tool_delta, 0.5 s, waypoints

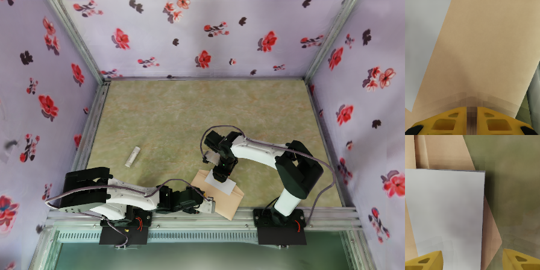R 78 900 332, -7 99 -11, 49 13 86, 40. L -7 917 237, 55 77 32, -12 45 -89, 5. Camera 937, -1 86 50, 100 1 0

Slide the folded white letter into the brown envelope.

R494489499507497500501 L490506502496496500499
